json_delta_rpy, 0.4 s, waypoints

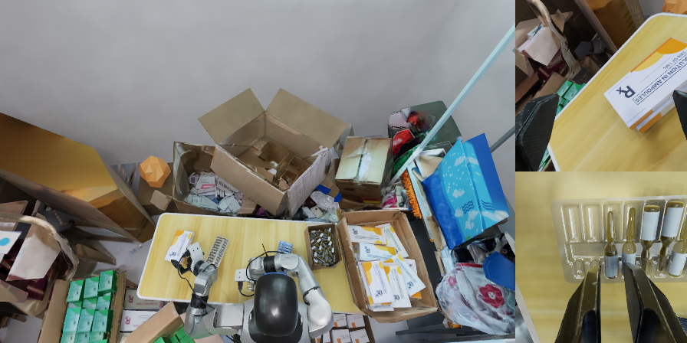R 173 64 24, -2 0 -100, 100 -1 -2, 14. L 235 382 144, 46 81 -36, 66 -58 -48, 81. Camera -87 45 1249, 57 3 -82, 5 -100 0

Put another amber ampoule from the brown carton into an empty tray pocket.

{"right": {"position": {"x": 1.8, "y": 17.5, "z": 32.6}, "rotation": {"roll": 10.5, "pitch": 4.5, "yaw": 9.2}, "grip": 0.16}, "left": {"position": {"x": -0.1, "y": 0.2, "z": -0.2}, "rotation": {"roll": 0.0, "pitch": 0.1, "yaw": 0.1}, "grip": 1.00}}
